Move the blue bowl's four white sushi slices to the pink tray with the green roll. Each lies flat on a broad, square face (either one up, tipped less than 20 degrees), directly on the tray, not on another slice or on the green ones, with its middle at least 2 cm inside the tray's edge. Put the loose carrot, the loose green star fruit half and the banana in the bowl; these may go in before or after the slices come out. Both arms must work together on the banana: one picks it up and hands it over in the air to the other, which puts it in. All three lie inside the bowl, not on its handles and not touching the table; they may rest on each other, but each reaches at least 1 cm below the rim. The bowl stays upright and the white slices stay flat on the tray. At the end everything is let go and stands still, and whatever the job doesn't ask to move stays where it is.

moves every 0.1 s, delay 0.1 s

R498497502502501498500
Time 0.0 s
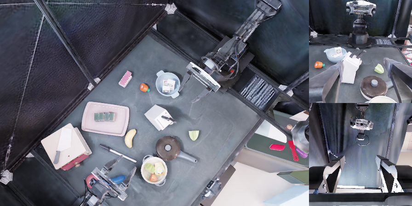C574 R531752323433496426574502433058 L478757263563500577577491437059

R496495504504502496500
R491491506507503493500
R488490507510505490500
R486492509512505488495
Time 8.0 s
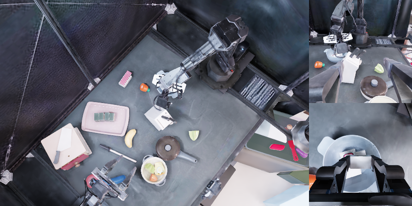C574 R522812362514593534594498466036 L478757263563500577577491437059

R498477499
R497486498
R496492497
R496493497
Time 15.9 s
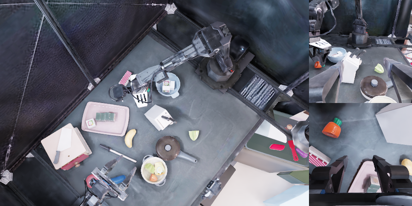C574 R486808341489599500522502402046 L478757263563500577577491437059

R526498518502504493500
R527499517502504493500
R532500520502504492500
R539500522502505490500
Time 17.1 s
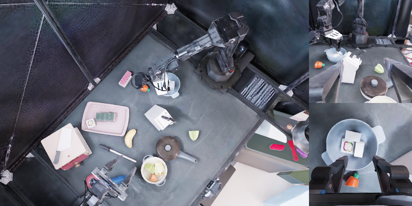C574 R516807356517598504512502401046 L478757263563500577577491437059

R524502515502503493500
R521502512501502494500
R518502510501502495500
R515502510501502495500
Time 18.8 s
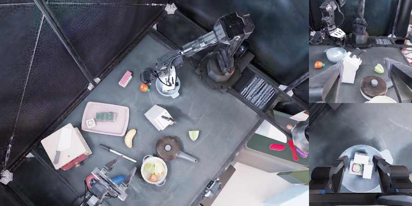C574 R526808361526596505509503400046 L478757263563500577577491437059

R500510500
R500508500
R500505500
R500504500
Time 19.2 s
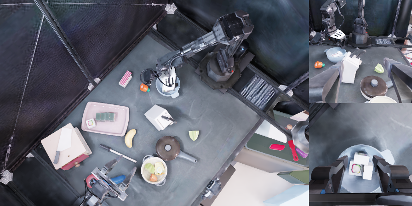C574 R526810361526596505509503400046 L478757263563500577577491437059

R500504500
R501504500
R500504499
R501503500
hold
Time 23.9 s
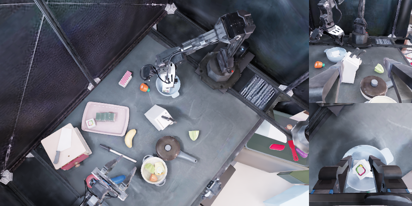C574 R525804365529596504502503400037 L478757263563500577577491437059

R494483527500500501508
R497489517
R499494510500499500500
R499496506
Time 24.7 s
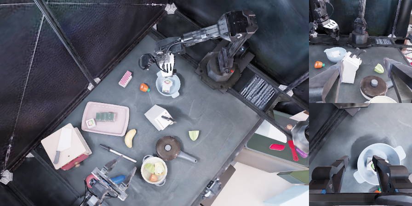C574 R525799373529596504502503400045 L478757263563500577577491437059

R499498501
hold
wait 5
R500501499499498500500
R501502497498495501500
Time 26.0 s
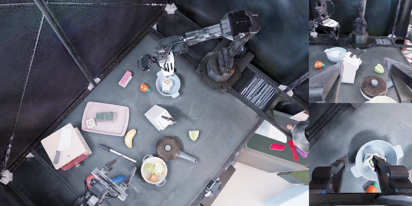C574 R522799373520598501518498402045 L478757263563500577577491437059

R498509493492482506500
R497509493491483506500
R497509492490483505500
R498509493489484504500
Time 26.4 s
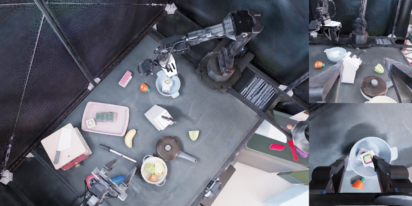C574 R519801370512599494541490409045 L478757263563500577577491437059

R498510492489484504500
R498512491489484503500
R496511491488483502500
R495511490488484501500
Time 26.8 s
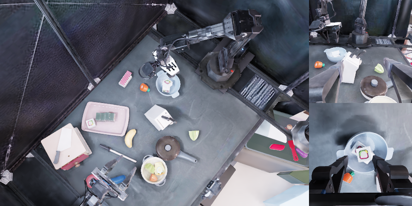C574 R517803368508598483561482423045 L478757263563500577577491437059

R496511490488485499500
R497509490489486499500
R497507492491490499500
R498505494494493499500
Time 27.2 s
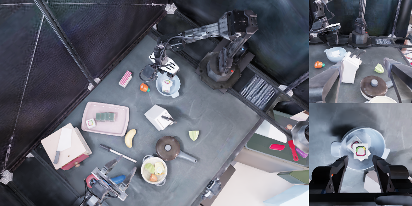C574 R515805365511596472574474438045 L478757263563500577577491437059

R499504496496497498500
R501504496498498498500
R501503497
R501503498
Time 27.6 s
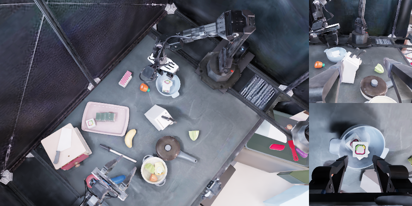C574 R515805365511595470575472440045 L478757263563500577577491437059

R500503498
R501503498
R501503498
R500501498
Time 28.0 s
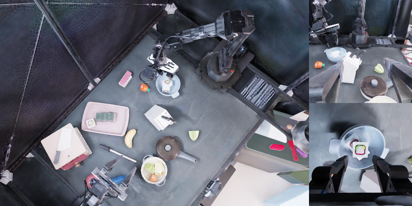C574 R515806364512595470575471441045 L478757263563500577577491437059

R501504498
R502507499
R503509498
R504510497
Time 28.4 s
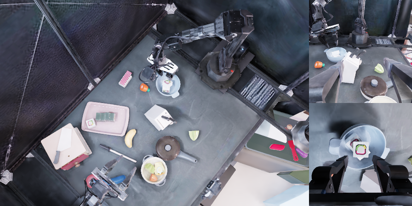C574 R514807364512595470575472441045 L478757263563500577577491437059

R506510497
R506508497
R505504497
R506503498
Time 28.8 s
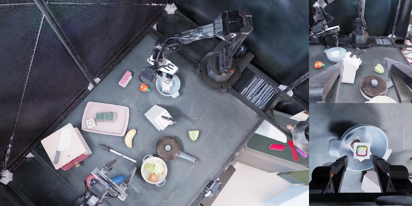C574 R515808364511595470575472440045 L478757263563500577577491437059

R505504498
R504502498
R502502499
R501501500
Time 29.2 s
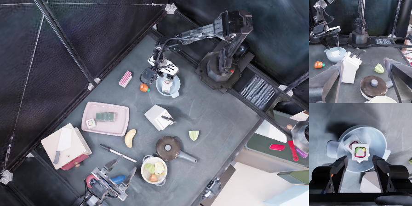C574 R516809363513594470575471441045 L478757263563500577577491437059

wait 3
R502507499
R503514498499501500500
R504518497
R503517497
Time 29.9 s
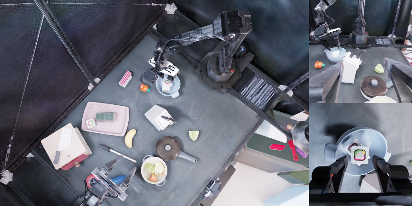C574 R517813363513594469575470441045 L478757263563500577577491437059

R503515497
R503514497
R503509498
R501504499
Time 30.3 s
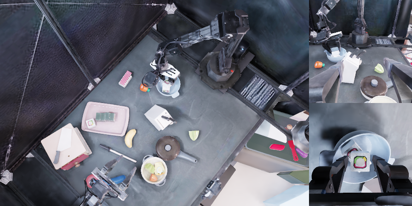C574 R518818362513594469575470441045 L478757263563500577577491437059

R501501500500500500472
R501501500500500500472
R500500499500500500483
R500501500501500500483
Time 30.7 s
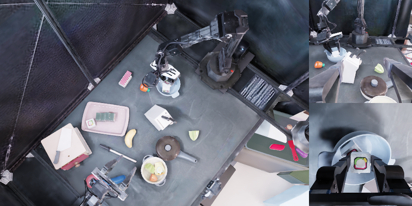C574 R518818362513594469575470441035 L478757263563500577577491437059

R497492501500500501483
R494484502500500502490
R492476503500501503490
R487471504501502505490
R493470502500501502490
R498469500500500500490
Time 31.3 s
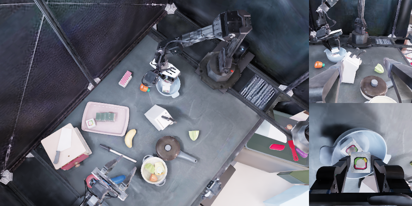C574 R517812362513594469575470441035 L478757263563500577577491437059

R499476501
R497485502
R495490502500501503490
R494492501501500503490
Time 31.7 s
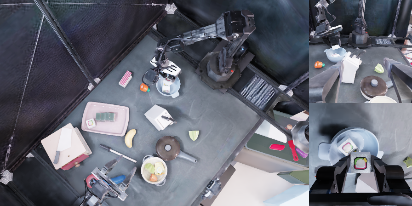C574 R519808362516594469574468441035 L478757263563500577577491437059

R495493501
R494492502500501503490
R496494500
R496497501
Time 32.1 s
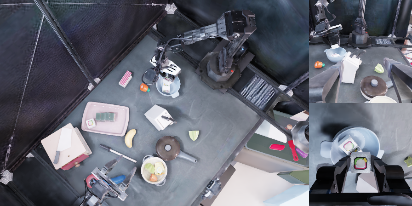C574 R518806362514594469575470441035 L478757263563500577577491437059

R497498500
hold
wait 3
R491500494502504500490
R483500487504508501490
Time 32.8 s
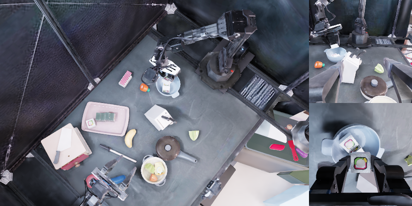C574 R516805362512594469573471439035 L478757263563500577577491437059

R474501480505510501490
R470502475506511500490
R472502478506511499490
R471502478506511499490
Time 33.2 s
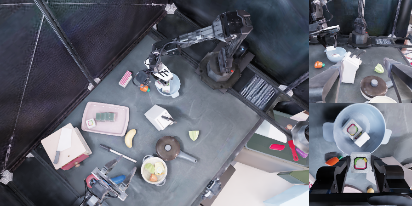C574 R506804355506596474563476426035 L478757263563500577577491437059

R469503477507512499490
R470503477507510500490
R470504476507510500490
R469504476507512499490
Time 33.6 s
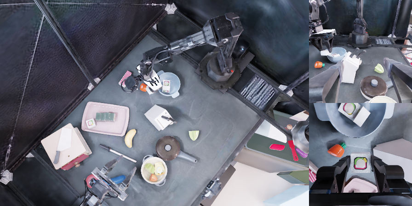C574 R496804348503598481549482415035 L478757263563500577577491437059

R471504478506511499490
R471504477506511499490
R470506476507512498490
R472505477507511498490
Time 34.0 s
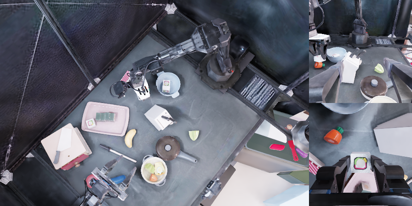C574 R485805340502599487533487406035 L478757263563500577577491437059

R472506477507510498490
R470506476507512498490
R473506477506511498490
R472507477506511497490
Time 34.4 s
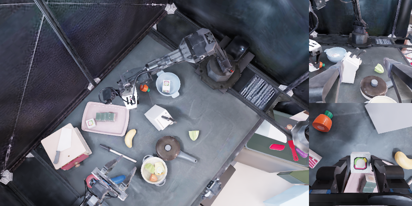C574 R475807333504600494517493402035 L478757263563500577577491437059

R470508476506512497490
R473509479506511497490
R481518480505507498490
R487527481504505498490
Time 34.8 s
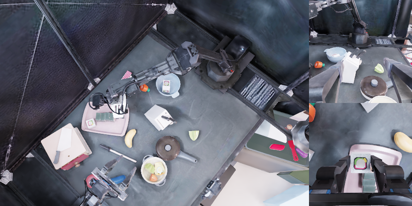C574 R465811326507600499502499400035 L478757263563500577577491437059

R493524485503502499490
R498522491
R500521496
R501521498
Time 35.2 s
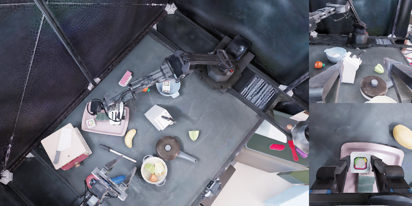C574 R463819323508600500499500400035 L478757263563500577577491437059

R504522500502500499490
R505515500
R505509499
R504504499501499499514
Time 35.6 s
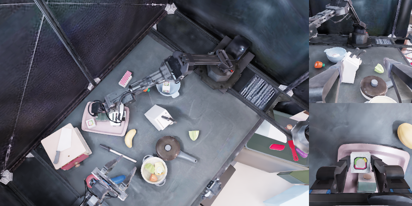C574 R463824323509600501498501400035 L478757263563500577577491437059

R504504499501499500511
R504504500501499499508
hold
R500487499500500501500
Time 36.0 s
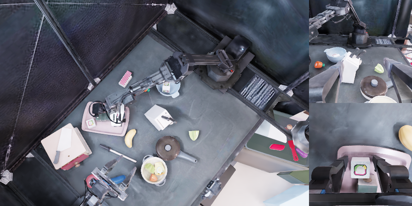C574 R464825323509600501499502400045 L478757263563500577577491437059

R498476499499501502500
R504469505499507501500
R509461511498514501500
R516467516498519499500
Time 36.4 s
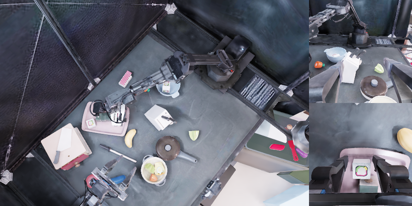C574 R467820323511599502492503400045 L478757263563500577577491437059

R519477520498521498500
R521485522498522497500
R522486520497522497500
R522487519497522498500
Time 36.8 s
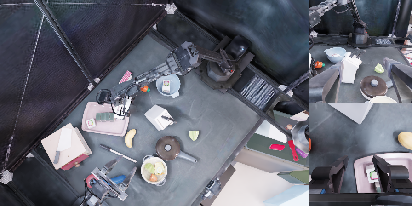C574 R475816329516599498467503406045 L478757263563500577577491437059

R522487518497522498500
R523489518497523497500
R523489519496523497500
R523490519496523498500
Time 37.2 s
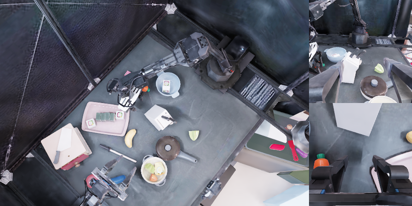C574 R484814334519598491443504418045 L478757263563500577577491437059

R523491518496522498500
R523491518495522498500
R523491517495522498500
R523492518495523498500
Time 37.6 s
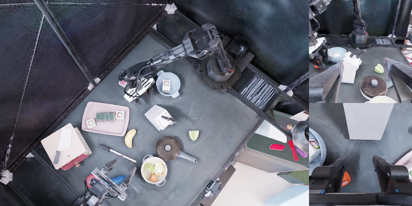C574 R493812340519596481424503435045 L478757263563500577577491437059

R524493518495523498500
R524495518495523498500
R523495518495523498500
R524496518495523499500
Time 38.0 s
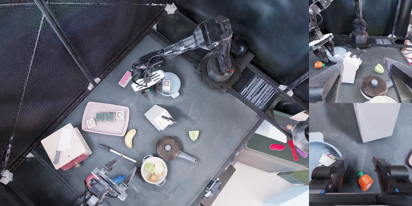C574 R502811345515595472409502458045 L478757263563500577577491437059

R524496517495523499500
R524496517494523499500
R523497517494522499500
R516498512496516499500
